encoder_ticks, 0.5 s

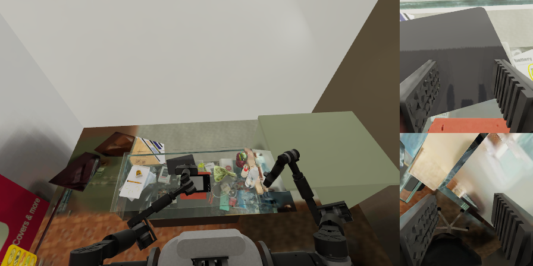R joints -60 54 74 -102 45 119 -20, 482 -429 96, 0 0 -100, 67 -74 0, 42. L joints -113 -99 148 -76 24 72 -60, 668 95 46, 71 -3 -71, -5 -100 -1, 40. Camera -43 21 1268, 64 -2 -77, -5 -100 -2
1362,2665,2893,889,2558,3397,1826,42,767,916,3731,1183,2325,2862,1360,40

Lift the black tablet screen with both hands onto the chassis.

1362,2664,2891,889,2559,3397,1826,41,734,910,3564,1153,2222,2975,1453,40
